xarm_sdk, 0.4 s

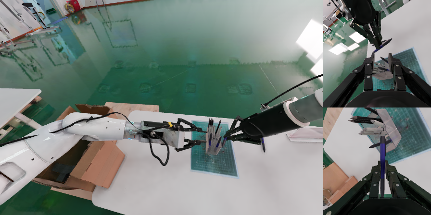R 505 -124 207, 10 44 -89, -54 -73 -42, 10. L 457 -22 262, 29 -88 -39, -83 -3 -56, 31. Camera 215 21 707, 61 26 -75, 25 -96 -12
right.set_servo_cartesian([504.8, -124.2, 207.4, -154.8, 9.4, -31.7])
right.set_gripper_position(86)
left.set_servo_cartesian([457.4, -22.4, 262.1, -124.4, -47.0, -135.0])
left.set_gripper_position(275)

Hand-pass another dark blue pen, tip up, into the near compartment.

right.set_servo_cartesian([492.2, -89.5, 228.9, -152.9, 15.2, -33.8])
right.set_gripper_position(0)
left.set_servo_cartesian([442.4, -10.3, 271.0, -114.5, -43.7, -143.3])
left.set_gripper_position(286)
